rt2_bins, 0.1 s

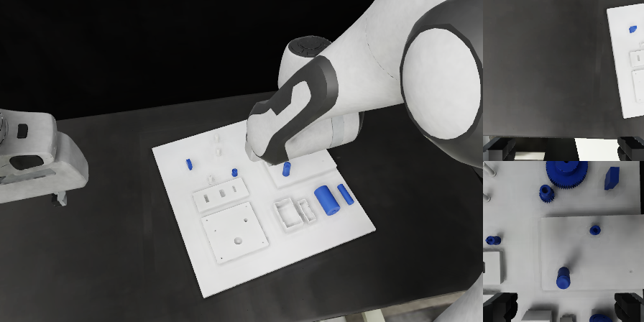R 478 -196 97, 0 0 -100, 16 -99 0, 78. L 328 249 298, -1 -2 -100, 2 -100 2, 78. Camera -8 16 796, 57 -12 -81, -21 -98 0

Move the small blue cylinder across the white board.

0 128 128 127 127 128 129 0 128 128 128 128 128 128 0
